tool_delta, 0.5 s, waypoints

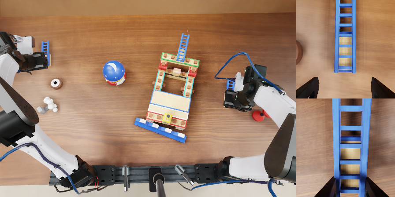R 350 754 221, 3 99 14, 98 0 -20, 31. L -465 714 394, -8 87 49, 99 0 16, 55. Camera 780, 0 95 30, 100 0 0

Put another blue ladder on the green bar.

R512501462500503501469 L500500500500500500501
